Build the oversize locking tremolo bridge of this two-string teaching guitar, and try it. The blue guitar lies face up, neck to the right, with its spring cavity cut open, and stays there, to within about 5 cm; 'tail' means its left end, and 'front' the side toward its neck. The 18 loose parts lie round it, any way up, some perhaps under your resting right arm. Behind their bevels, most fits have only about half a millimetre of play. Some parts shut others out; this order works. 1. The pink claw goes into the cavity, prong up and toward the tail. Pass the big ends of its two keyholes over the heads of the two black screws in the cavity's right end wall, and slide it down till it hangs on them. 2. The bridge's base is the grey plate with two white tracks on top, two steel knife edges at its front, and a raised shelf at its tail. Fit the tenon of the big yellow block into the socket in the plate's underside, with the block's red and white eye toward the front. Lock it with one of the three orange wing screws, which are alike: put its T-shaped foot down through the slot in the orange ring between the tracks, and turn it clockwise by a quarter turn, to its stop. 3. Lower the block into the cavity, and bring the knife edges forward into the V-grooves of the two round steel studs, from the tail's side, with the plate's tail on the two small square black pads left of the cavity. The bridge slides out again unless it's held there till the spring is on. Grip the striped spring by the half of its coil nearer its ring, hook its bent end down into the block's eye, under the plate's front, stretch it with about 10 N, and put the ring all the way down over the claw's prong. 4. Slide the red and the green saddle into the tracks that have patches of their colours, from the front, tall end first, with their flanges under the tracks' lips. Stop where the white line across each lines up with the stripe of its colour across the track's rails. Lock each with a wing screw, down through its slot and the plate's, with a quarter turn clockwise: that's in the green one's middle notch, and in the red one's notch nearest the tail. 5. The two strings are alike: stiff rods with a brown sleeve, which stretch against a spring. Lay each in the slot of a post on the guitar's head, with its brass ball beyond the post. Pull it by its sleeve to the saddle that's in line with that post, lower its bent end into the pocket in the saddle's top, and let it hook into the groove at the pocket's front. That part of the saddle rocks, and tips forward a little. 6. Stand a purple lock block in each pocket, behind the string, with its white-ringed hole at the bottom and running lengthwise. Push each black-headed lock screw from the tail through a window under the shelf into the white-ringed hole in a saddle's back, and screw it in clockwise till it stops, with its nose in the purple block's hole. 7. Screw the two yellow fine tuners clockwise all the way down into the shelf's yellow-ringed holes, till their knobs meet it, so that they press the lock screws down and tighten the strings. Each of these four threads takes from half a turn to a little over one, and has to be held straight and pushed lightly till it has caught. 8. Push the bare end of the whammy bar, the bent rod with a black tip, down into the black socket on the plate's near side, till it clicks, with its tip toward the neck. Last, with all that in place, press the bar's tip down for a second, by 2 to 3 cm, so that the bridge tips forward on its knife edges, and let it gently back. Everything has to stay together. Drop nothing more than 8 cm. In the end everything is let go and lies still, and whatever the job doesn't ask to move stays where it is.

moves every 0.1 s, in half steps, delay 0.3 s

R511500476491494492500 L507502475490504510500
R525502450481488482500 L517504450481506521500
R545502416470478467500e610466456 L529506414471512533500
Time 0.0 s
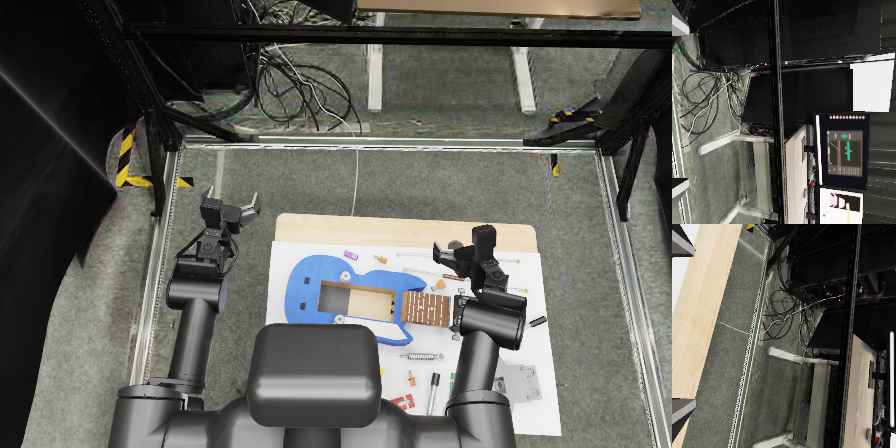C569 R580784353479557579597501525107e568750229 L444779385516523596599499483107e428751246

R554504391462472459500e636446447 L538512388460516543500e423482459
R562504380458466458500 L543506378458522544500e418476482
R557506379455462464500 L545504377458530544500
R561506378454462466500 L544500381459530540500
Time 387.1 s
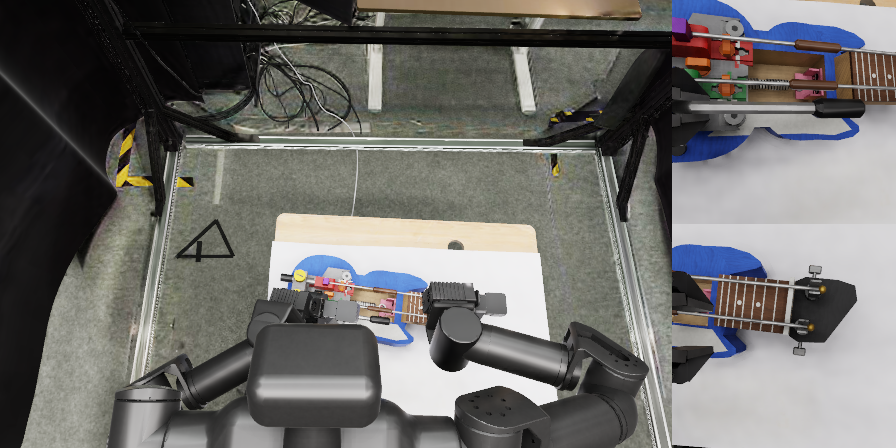C569 R564789302501600500497500400031e618710257 L503804307535593508486514402010e421749250

hold
hold
L498496498
L499490496
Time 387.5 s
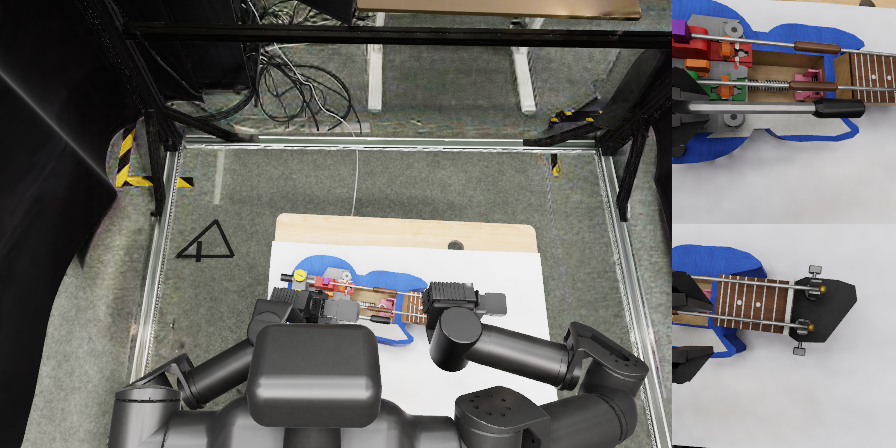C569 R564789302501600500497500400031e618710257 L502804307535593508486514402010e421749250

L497484495500500502491
L495482495498500502491
L497488497
L498494502
hold
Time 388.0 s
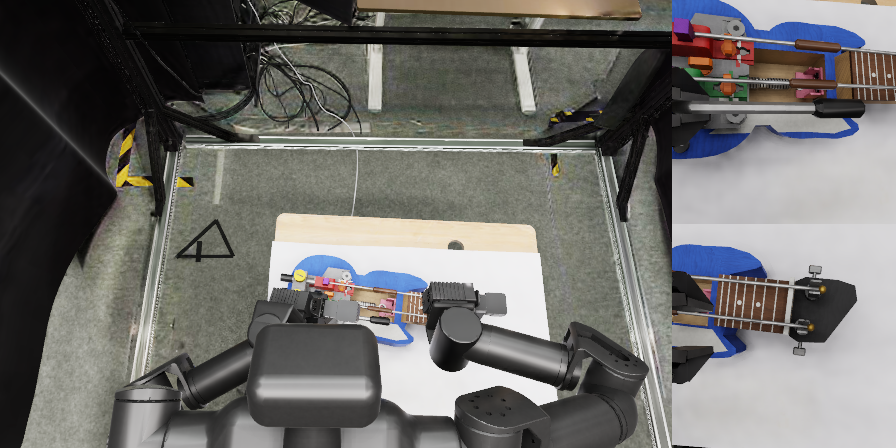C569 R564789302501600500497500400031e618710257 L502802306534594506486512402010e421749250

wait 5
L498500502
L495502503500498500491
L498502502
hold
L500508498
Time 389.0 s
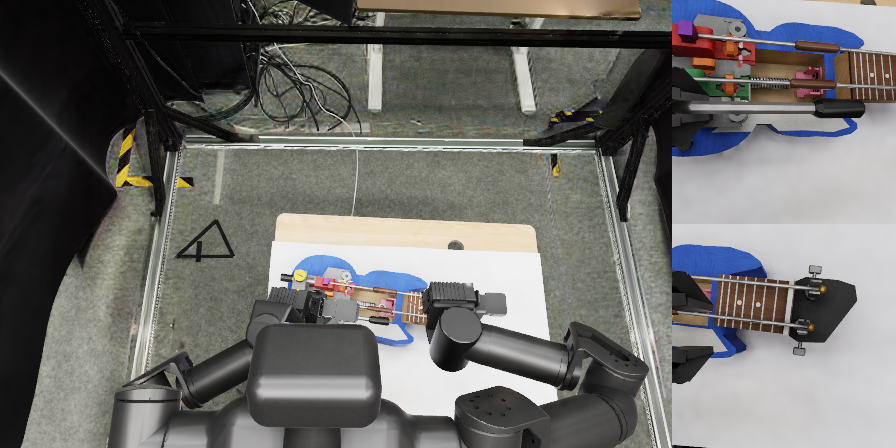C569 R564789302501600500497500400031e618710257 L501801307534594507486512402010e421749251

L500512498
L501514496
L503514495
L504516493
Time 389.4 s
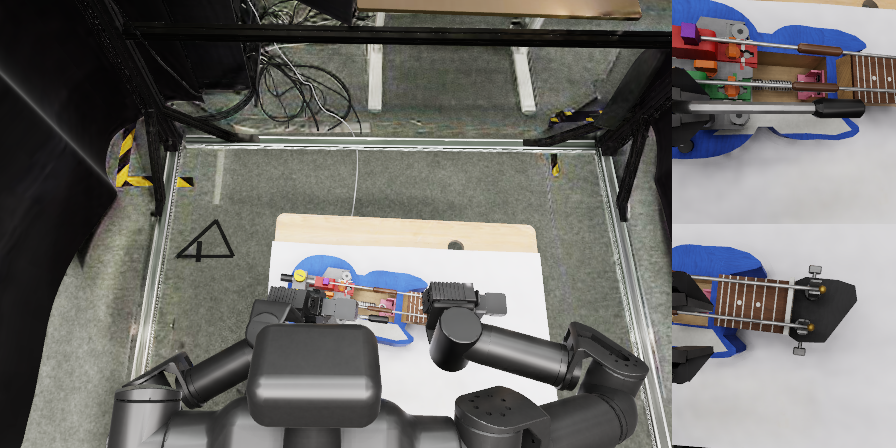C569 R564789302501600500497500400031e618710257 L501802307533594507487512402010e420749250

L504516493
L503520495
L502526492
L500500500500500500491
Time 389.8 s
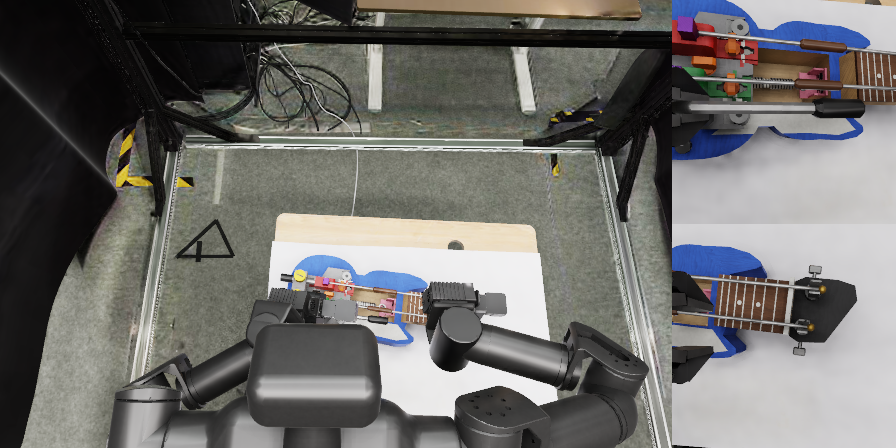C569 R564789302501600500497500400031e618710257 L501804307534594508487513402010e421749250

L500500500
L503500497
L502502498
L504500493502502498491
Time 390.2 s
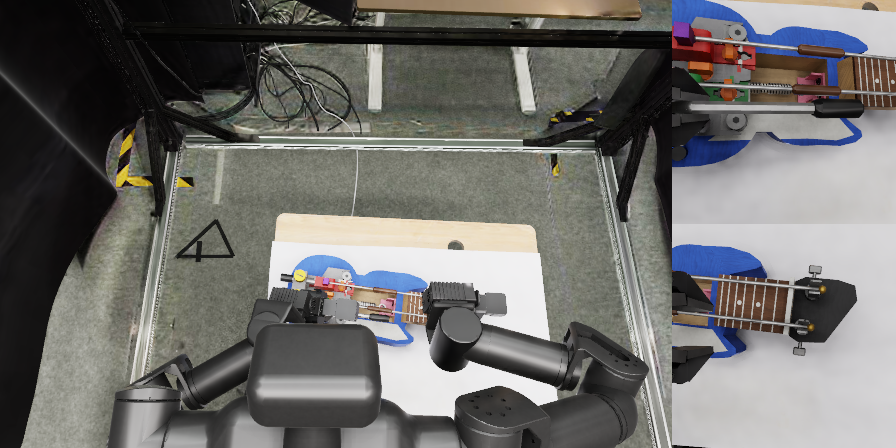C569 R564789302501600500497500400031e618710257 L502804308534593509487514402010e421749250

L502500490
L499500485504500499491
L497500485
L499508487
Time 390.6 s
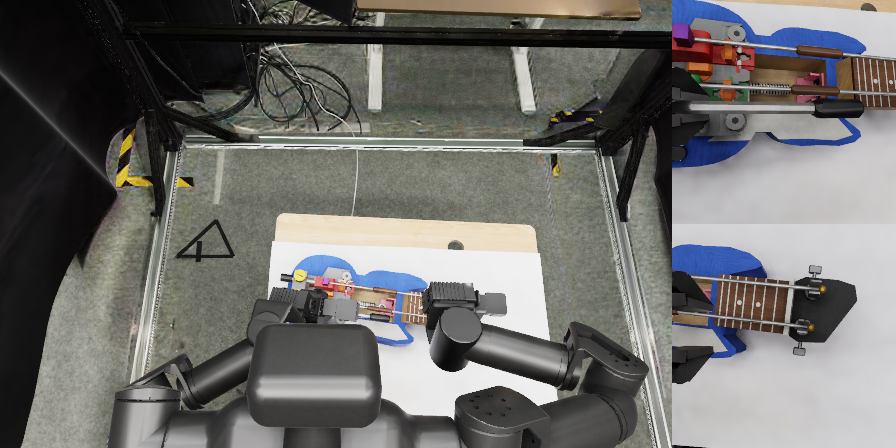C569 R564789302501600500497500400031e618710257 L502804308535593510487515402010e421749249

L499516494
L499522496
L495526493
L500500500500500500491
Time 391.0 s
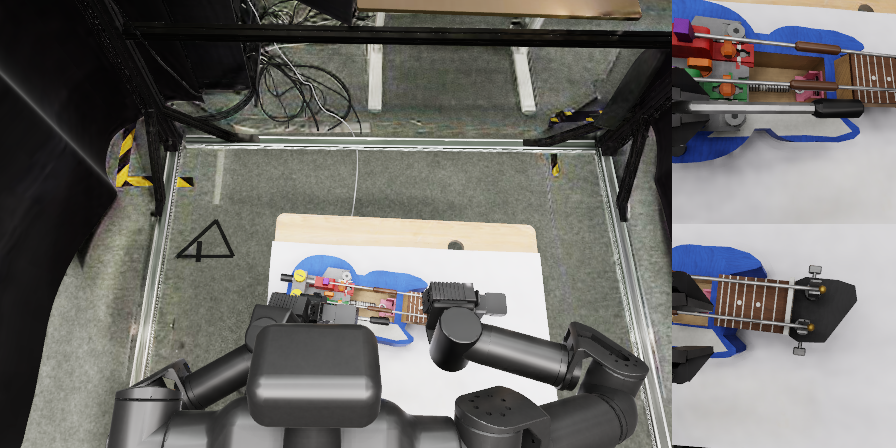C569 R564789302501600500497500400031e618710257 L502804307536593512487518402010e420749248

L500500500500500500491
hold
L498506500
hold
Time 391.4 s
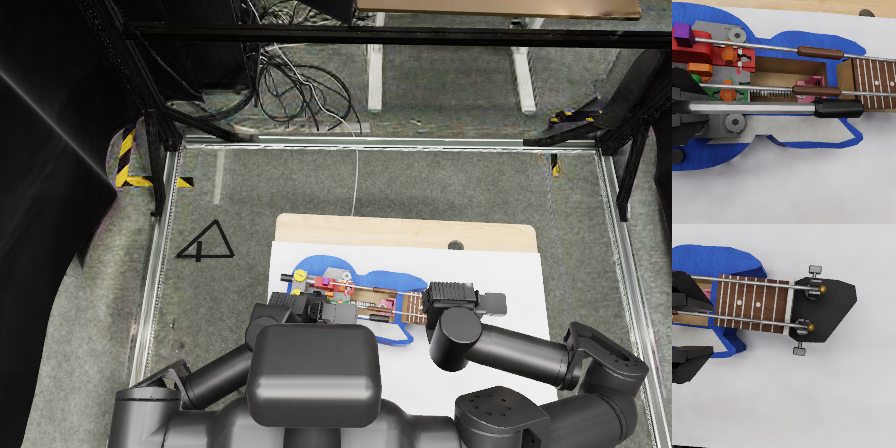C569 R564789302501600500497500400031e618710257 L502805308536592514487519403010e420749247

L499500494502500500491
L498498491504500501491
L499498487504502499491
L499500485504502499491
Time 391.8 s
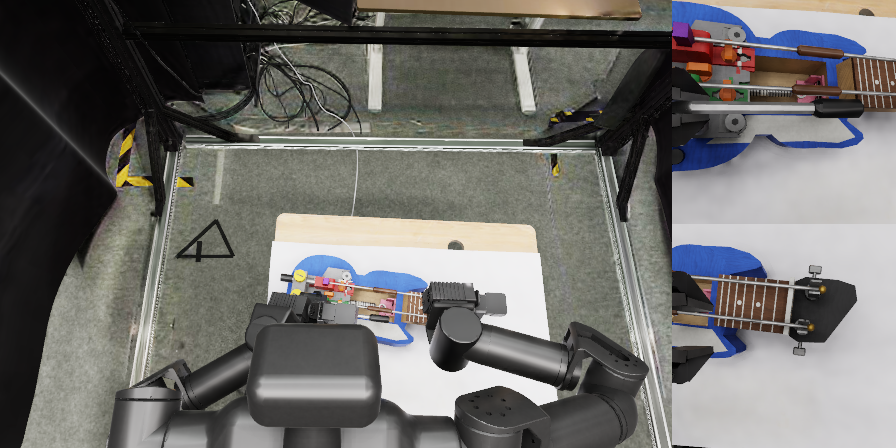C569 R564789302501600500497500400031e618710257 L502806308536592514488520403010e420749247

L499508487
L500516490
L498520489
L499520487
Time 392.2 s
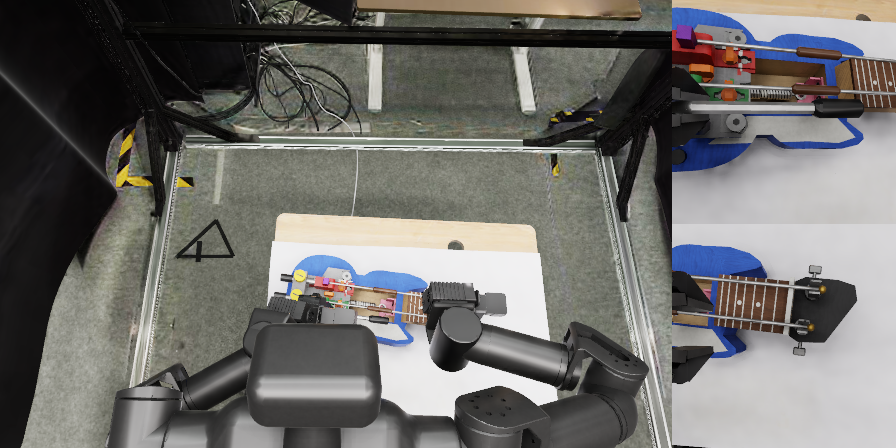C569 R564789302501600500497500400031e618710257 L502805308536591518487524404010e419749245

L499518487
L499518485
L497520485
L497520483
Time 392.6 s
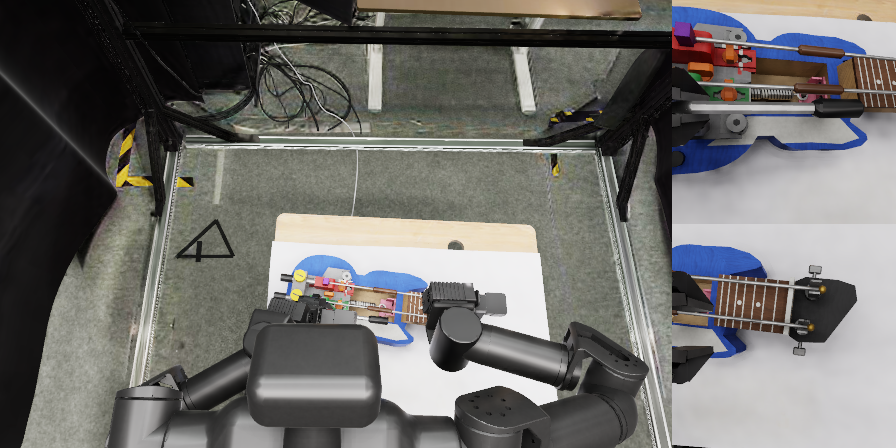C569 R564789302501600500497500400031e618710257 L502807308536591519487525404010e419749245

L498520481494500501491
L500520480493500503491
L500516480493502503491
L500514480494502501491
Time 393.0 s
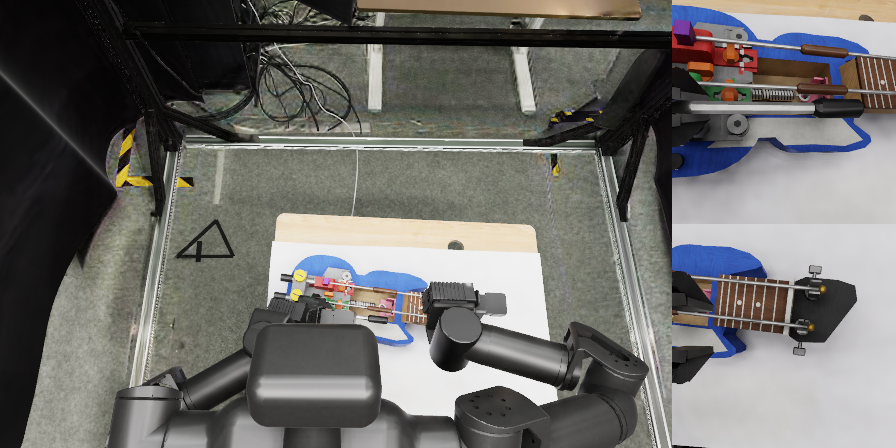C569 R564789302501600500497500400031e618710257 L501809309536591520488526404010e419749245

L500512480494502501491
L501512478494502501491
L501512478494502501491
L500512480494502501491
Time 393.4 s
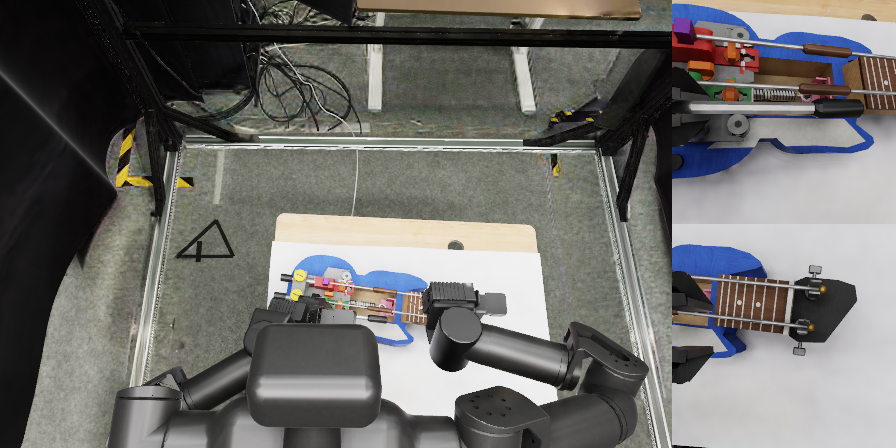C569 R564789302501600500497500400031e618710257 L501809309536591520488525404010e419749245

L501512478494502501491
L501512478494502501491
L499514477494502499491
L497516477494502499491
L497516475494502499491
L495518474492502498491
L496518472494502501491
L496520472497502503491
